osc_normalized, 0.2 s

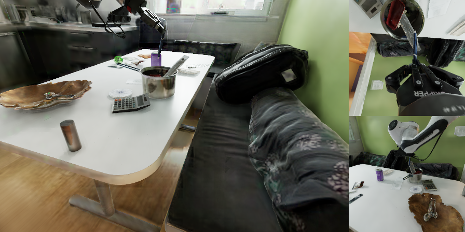R 824 53 264, 35 -68 -64, 89 46 -1, 9. Camera 262 -500 319, 66 55 -51, 65 -76 4

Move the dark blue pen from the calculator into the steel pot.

[-0.016, 0.008, -0.086, 0.000, 0.000, 0.000, 1.00]
